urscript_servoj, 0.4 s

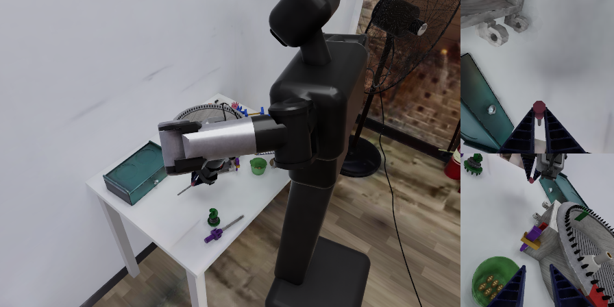R joints 0 -65 78 -124 91 38 -17, 192 -84 98, 67 65 -36, 71 -41 57, 30. L joints -80 53 -101 -126 36 74 92, 336 154 76, 39 5 -92, -86 39 -34, 13. Camera -151 858 1044, 31 -65 -70, -90 -44 1
servoj([-0.0074, -1.1295, 1.3664, -2.1694, 1.5874, 0.6604, -0.3016]) # right
rq_move(180) # right
servoj([-1.3893, 0.9246, -1.7713, -2.1924, 0.6288, 1.2947, 1.6032]) # left
rq_move(222) # left

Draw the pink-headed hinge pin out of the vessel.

rq_move(182) # right
servoj([-1.3732, 0.7788, -1.7865, -2.0335, 0.7088, 1.3982, 1.8711]) # left
rq_move(255) # left
